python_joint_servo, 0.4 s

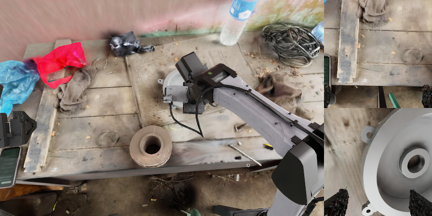R joints 28 117 98 -56 5 -57, 409 -105 92, 27 5 -96, 96 -11 27, 63. L joints 11 77 98 -84 5 10, 274 352 296, 45 0 -90, 1 -100 0, 94. Camera 109 17 704, 42 -3 -91, -7 -100 0
right.servo_j([0.493, 2.051, 1.719, -0.969, 0.090, -0.993])
right.gripper.move(0.063)
left.servo_j([0.198, 1.347, 1.712, -1.475, 0.093, 0.170])
left.gripper.move(0.094)

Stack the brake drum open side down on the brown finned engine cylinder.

right.servo_j([0.497, 2.073, 1.733, -0.974, 0.096, -1.000])
right.gripper.move(0.062)
